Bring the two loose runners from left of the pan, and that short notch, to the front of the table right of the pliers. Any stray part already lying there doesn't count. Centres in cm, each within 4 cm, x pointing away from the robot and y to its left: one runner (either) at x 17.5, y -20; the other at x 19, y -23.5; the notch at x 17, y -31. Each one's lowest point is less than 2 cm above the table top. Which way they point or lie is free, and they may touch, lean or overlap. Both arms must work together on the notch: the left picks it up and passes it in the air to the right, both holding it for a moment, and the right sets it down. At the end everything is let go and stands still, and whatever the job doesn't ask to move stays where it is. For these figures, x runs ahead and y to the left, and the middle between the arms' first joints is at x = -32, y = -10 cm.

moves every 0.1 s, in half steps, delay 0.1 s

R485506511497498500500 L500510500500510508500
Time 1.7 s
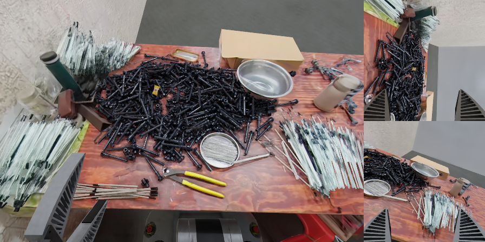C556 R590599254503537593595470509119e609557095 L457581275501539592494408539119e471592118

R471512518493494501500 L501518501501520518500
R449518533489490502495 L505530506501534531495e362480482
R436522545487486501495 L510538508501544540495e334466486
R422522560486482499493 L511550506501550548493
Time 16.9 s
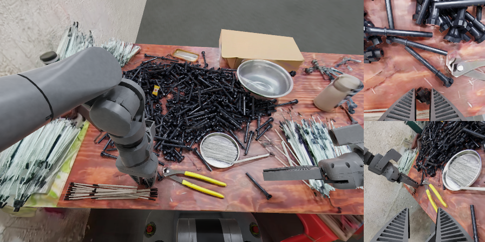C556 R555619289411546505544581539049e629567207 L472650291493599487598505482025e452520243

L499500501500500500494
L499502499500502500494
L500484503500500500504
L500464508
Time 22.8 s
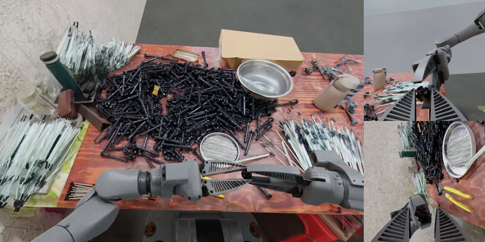C556 R544620288405521521517596479046e630571201 L542617285599500513513504401025e438566226

R494502497
R496502498500500500470
R496502498500500500470
R497502497500500500487
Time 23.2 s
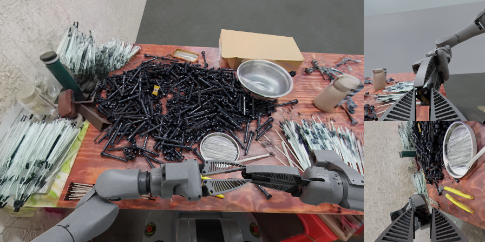C556 R544620288405522521517596479030e630571200 L542616285599500513513504401025e438566226

R499500496500500500487
R499500496500498500487
hold
hold
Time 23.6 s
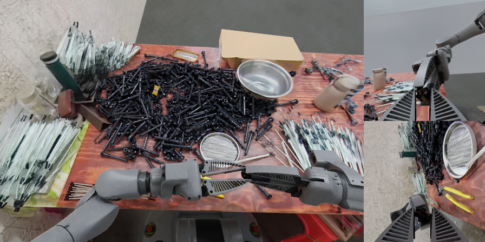C556 R544620288405521521517596479030e631571200 L542617285599500513513504401025e438566226

hold
hold
hold
hold
hold
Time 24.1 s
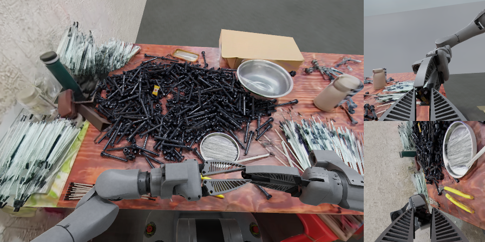C556 R544620288405521521517596479030e630571201 L542617285599500513513504401025e438566226

hold
L501498499500498500528
L500500500500498500528
L499502499501500501517
R501500504
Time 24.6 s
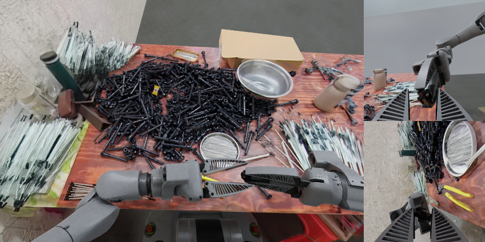C556 R543620287404522520517596479030e630571201 L543616285599500514514504401051e437566226

hold
hold
hold
L477500499
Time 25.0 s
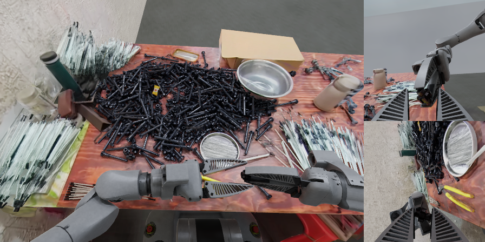C556 R543620288404521520517596479030e630571201 L543616285599500514514504401051e437566225

L456500496
R510504499508498490490 L427496496499496501500
R519510497515494484490 L407496495498492504500
R534514502525488471490 L387488497498486510500
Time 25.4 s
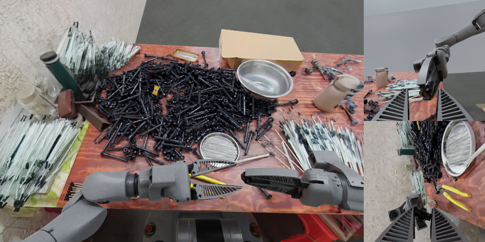C556 R544622287405525519522596482030e631570200 L533616283599501514514504401051e430563223

R541516503532484463490 L377480498498478515500
R546510506534484461490 L380478498496478517500
R549514504536482459490 L388478499496480514500
R551516502537482458490 L414484500499484511500e439454436
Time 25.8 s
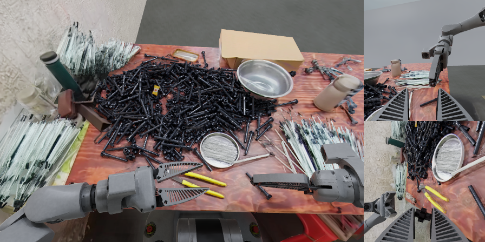C556 R552626286412546515547588506030e636564199 L512613282596510526526504404051e412551213

R549514504537482458490 L432490500498486510500e457466447
R550518501537482458490 L464506493494492505500
R550518501537482458490 L486506496
R550518501537482458490
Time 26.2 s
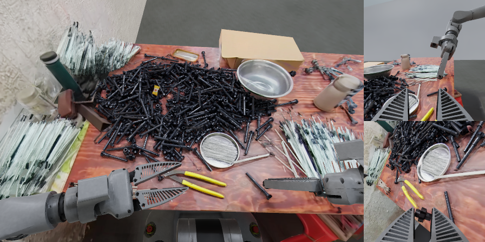C556 R563629286430568520570561538030e642556194 L501611282593515533533505406051e404545204

R548520497536482456490
R545520497536482456490
R544520495535480458490
R537522496533480459490
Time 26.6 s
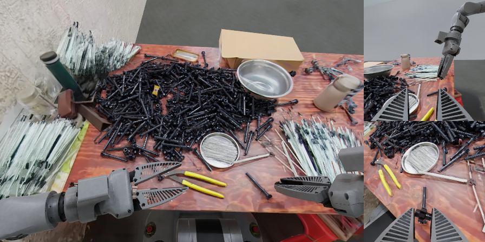C556 R573633286451581531577524560030e646551187 L501611282593516533533505406051e404545204

R531524496534482461490
R520542492521488476490e504508469
R516562485506496492490e498524477
R508566482
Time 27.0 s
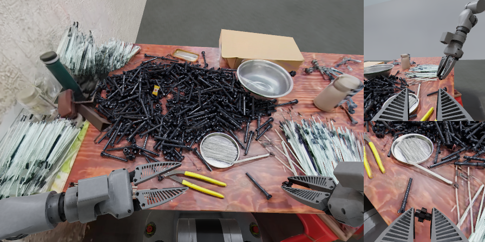C556 R578638287463583541573499568030e648549182 L501611282593516533533505406051e404545204

R501550486
R496522498
R495512494
R497506494
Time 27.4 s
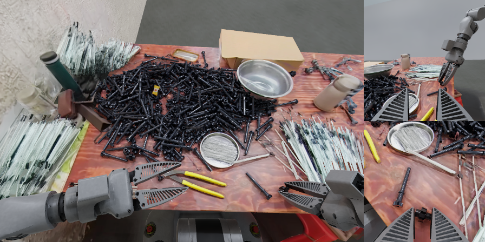C556 R579645286463583541573499568030e647553181 L501611282593516533533505406051e404545204

R497506494
R497506494
R497506494
R499506493
R500506494
R500506494
R500506494
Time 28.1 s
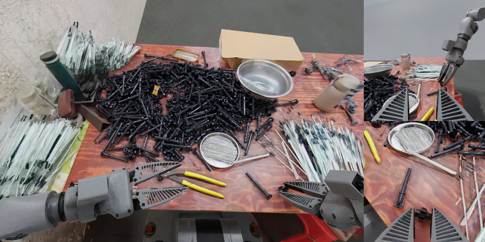C556 R578645286463583541573499568030e647553181 L501611282593516533533505406051e404545204

R500506494
R500506494
R500506494
R500506494497500500515
R500504494497500500515
R500504494500500500511
hold
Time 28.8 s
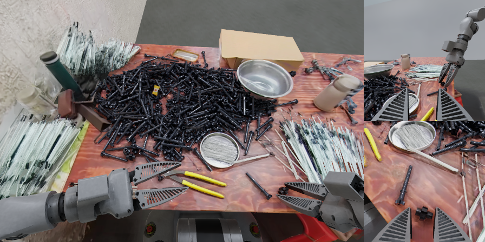C556 R578646285463584540573500568042e647553181 L501611282593516533533505406051e404545204

hold
hold
hold
R503476497
R507454493
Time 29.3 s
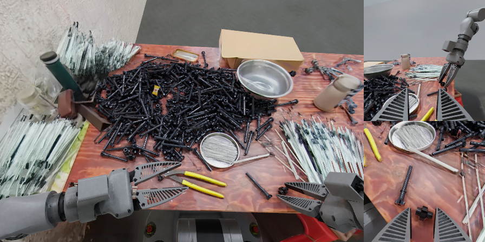C556 R578646285463584540573500568042e647552180 L501611282593516533533505406051e404545204

R474442502506504503500
R437464490505510509500
R398478504511512512500
R377486520516514512500
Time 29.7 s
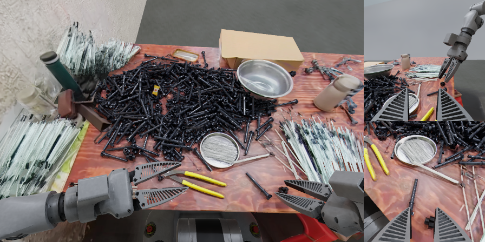C556 R572637285463581546577498564042e647552180 L501611282593516533533505406051e404545204

R359494517515514516500
R354498511513514518500e434626514
R365504515511512515500e419628514
R374520509506508513500
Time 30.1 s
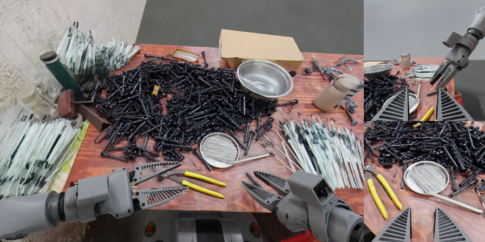C556 R544635291463570561584498554042e637571184 L501611282593516533533505406051e404545204

R406520515504504507500
R431516519
R465506518
R487498509
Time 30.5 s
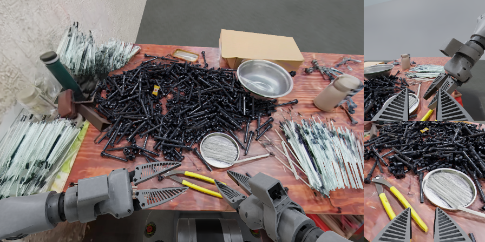C556 R530639293461568562585500552042e626584187 L501611282593516533533505406051e404545204

R501498504
hold
hold
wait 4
R492506512500500500488
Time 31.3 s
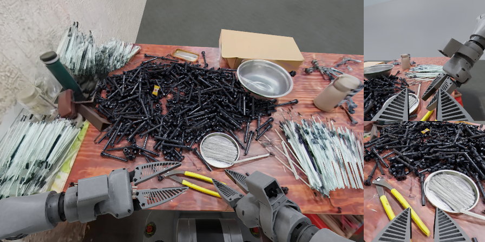C556 R530639293462568563585500552042e625585188 L501611282593516533533505406051e404545204

R485512525500500500488
R478518526499498501481
R478518526499498501487
R483520520500500500495
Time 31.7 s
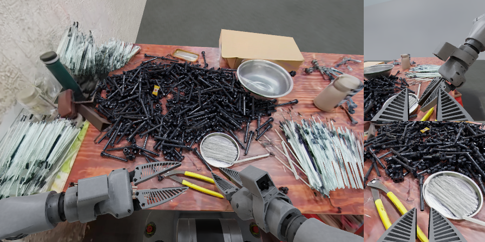C556 R528642298462568562585500552019e621586191 L501611282593516533533505406051e404545204

R485522513
R485518508
R484508509
R483502508
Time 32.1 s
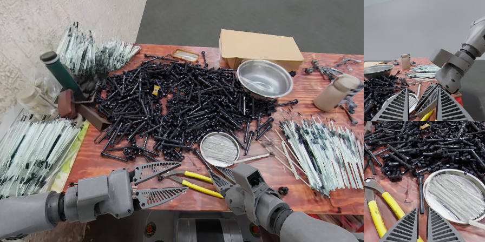C556 R526646301462568562585499552016e618588193 L501611282593516533533505406051e404545204

R480500508
R481498506
R481498506
R487500504
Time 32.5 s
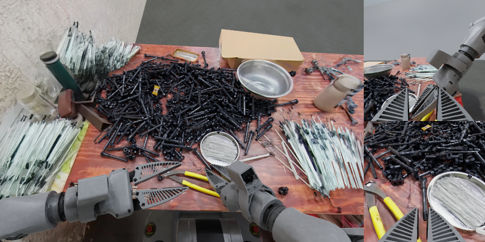C556 R523646302462568563585500552016e615589194 L501611282593516533533505406051e404545204

R493502501
R497502500
R497504497
R497502497
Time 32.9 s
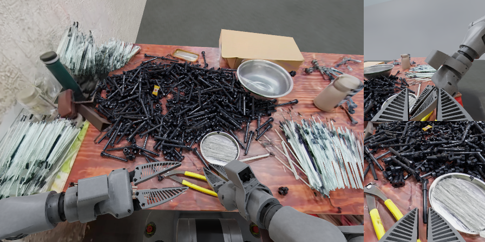C556 R521646303462568563585500552016e614589195 L501611282593516533533505406051e404545204

hold
R499502499500500500484
R499502499500500500484
R499502499500500500493
R499502499499500501493
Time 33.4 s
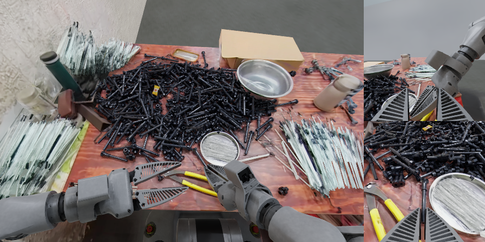C556 R521646303462568563585500552008e614589195 L501611282593516533533505406051e404545204

R499502499499500501493
R496480498
R493460495
R493436498
R496424501
R498448504e494500508
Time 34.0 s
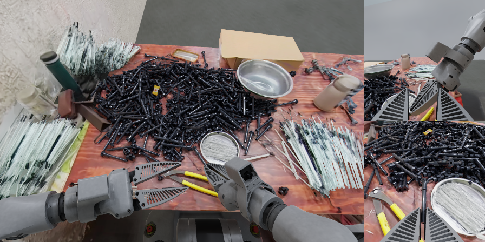C556 R521639302462569562585500552008e614589197 L501611282593516533533505406051e404545204

R500478503e493504498
R496498496
hold
R501496501
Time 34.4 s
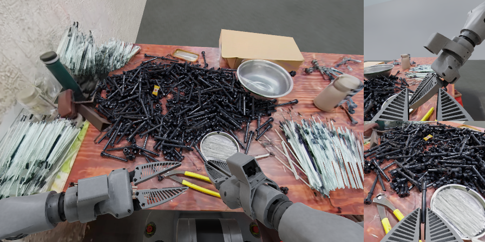C556 R520635302462568562585500552008e613589198 L501611282593516533533505406051e404545204

R501496501
hold
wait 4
R519500488
R538500476499498499493
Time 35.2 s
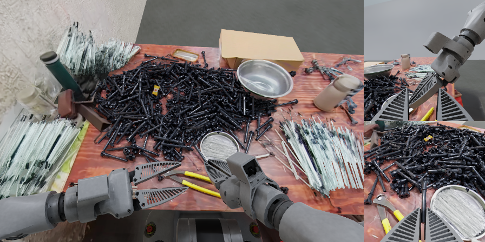C556 R521634301462568562585500552008e616587196 L501611282593516533533505406051e404545204

R566504459
R582504447494498497493
R597510434492500497493
R605508431492500497493
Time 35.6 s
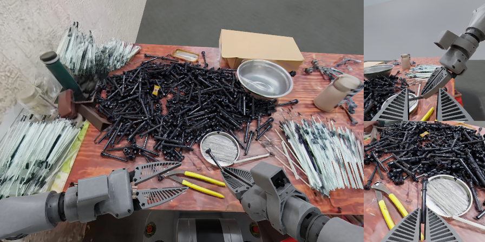C556 R534633294462569561584499553008e626582189 L501611282593516533533505406051e404545204

R603518428492498494493
R600524431492498494493e570420423
R568544449493500498493e536460435
R536576456493500498493
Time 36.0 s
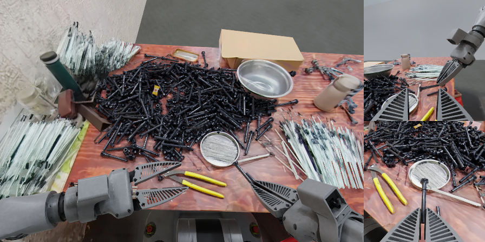C556 R553634284463572559584499555008e641569177 L501611282593516533533505406051e404545204

R514560479
R505542493
R497522497e488522487
R497508497e492516491
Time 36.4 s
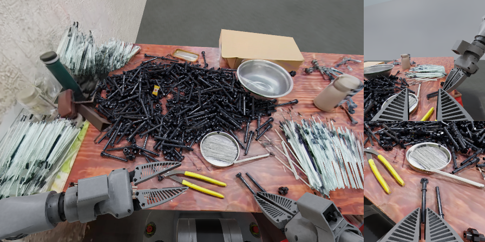C556 R557643280464573557584499555008e642569171 L501611282593516533533505406051e404545204

R499506496
R501504499
hold
hold
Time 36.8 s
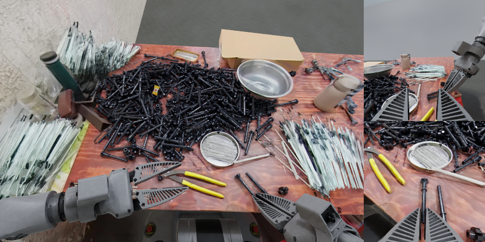C556 R556644280463574557584500554008e641571170 L501611282593516533533505406051e404545204

hold
hold
R500500500500500500514
R500500500500500500513
R500500500500500500511
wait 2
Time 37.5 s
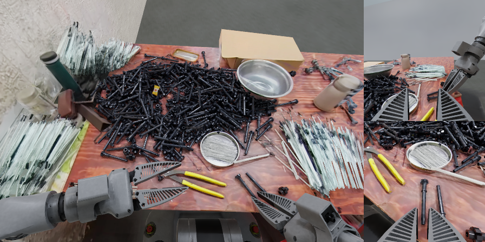C556 R556644280463574557584500554019e641570170 L501611282593516533533505406051e404545204

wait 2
R503482494
R508462488
R518444475500500500514
R527432467500500500514e534426475
